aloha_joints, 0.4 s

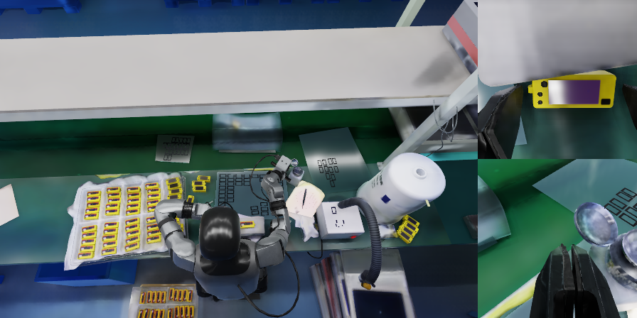R joints -43 -22 1 12 48 33 -60, 417 -281 102, 69 -60 -42, -65 -76 1, 3. L joints -80 46 -80 -38 -74 71 2, 150 21 20, -7 -29 -95, -99 15 2, 79. Camera -144 -36 1176, 49 -2 -87, -4 -100 0
[-1.393, 0.796, -1.392, -0.662, -1.296, 1.246, 0.031, 0.99, -0.755, -0.389, 0.018, 0.211, 0.836, 0.578, -1.050, 0.04]

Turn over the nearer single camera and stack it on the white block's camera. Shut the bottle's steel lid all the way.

[-1.384, 0.783, -1.402, -0.650, -1.282, 1.241, 0.041, 0.32, -0.781, -0.443, -0.052, 0.105, 0.917, 0.721, -1.117, 0.03]
